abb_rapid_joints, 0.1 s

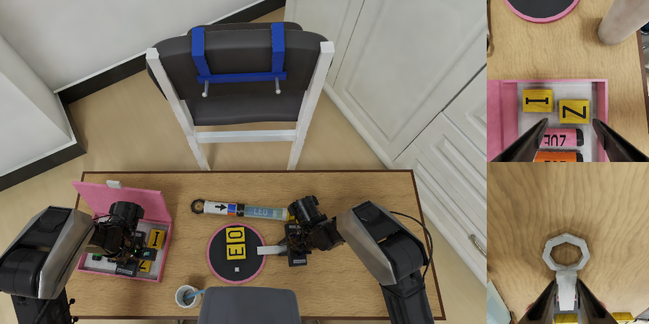R joints 27 133 -67 -3 16 112, 320 -85 313, -3 45 -89, -100 -7 0, 22. L joints -8 115 -46 3 2 90, 286 299 360, 1 0 -100, -99 11 -1, 60. Camera 160 -1 1276, 41 3 -91, 2 -100 -2
T_ROB_R: MoveAbsJ [26.7,133.0,-66.9,-3.2,15.8,111.8], vmax, fine, tool0;
T_ROB_R: g_MoveTo 22.1;
T_ROB_L: MoveAbsJ [-8.1,115.3,-46.3,2.8,2.3,89.6], vmax, fine, tool0;
T_ROB_L: g_MoveTo 59.7;

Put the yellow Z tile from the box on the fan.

T_ROB_R: MoveAbsJ [26.5,133.8,-66.8,-3.8,15.3,111.9], vmax, fine, tool0;
T_ROB_R: g_MoveTo 8.8;
T_ROB_L: MoveAbsJ [-7.9,116.4,-45.4,1.2,2.1,90.0], vmax, fine, tool0;
T_ROB_L: g_MoveTo 59.0;
